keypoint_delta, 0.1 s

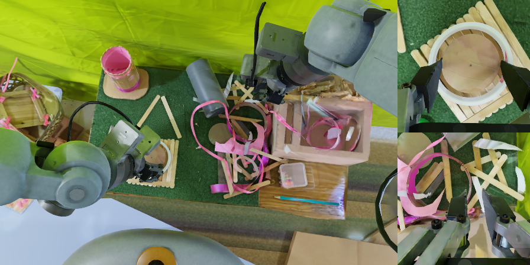R 128 670 227, -22 97 5, 22 0 98, 16. L -112 741 96, 22 95 21, 75 -3 -67, 62. Camera 757, 0 98 21, 100 0 0

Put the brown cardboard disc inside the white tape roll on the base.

R500497499500501495502501504 L500501500494500504507500493
